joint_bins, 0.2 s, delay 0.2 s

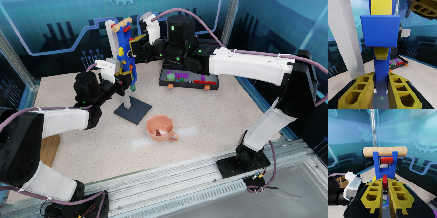R joints 43 83 72 7 -2 -1, 353 21 378, 72 69 -9, 70 -72 2, 7. L joints -27 83 37 47 19 -1, 363 60 259, 70 -71 1, -71 -70 0, 22. Camera -225 73 694, 64 -17 -75, -26 -96 0

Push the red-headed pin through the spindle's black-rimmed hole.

128 128 128 128 128 128 0 128 128 128 128 128 128 0
